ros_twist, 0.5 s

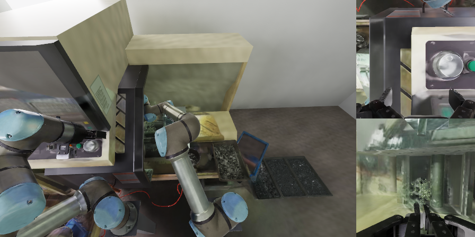R 733 212 382, 33 4 -94, -94 0 -33, 8. L 258 340 762, 49 -2 -87, 2 100 -1, 87. Camera -108 -28 1266, 68 -2 -74, -4 -100 -1

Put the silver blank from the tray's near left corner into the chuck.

right_twist: {linear: {x: 0.001, y: 0.008, z: 0.001}, angular: {x: 0.00, y: 0.00, z: 0.00}}
right_gripper: {position: 0.000}
left_twist: {linear: {x: 0.000, y: 0.000, z: 0.000}, angular: {x: 0.00, y: 0.00, z: 0.00}}
left_gripper: {position: 0.088}
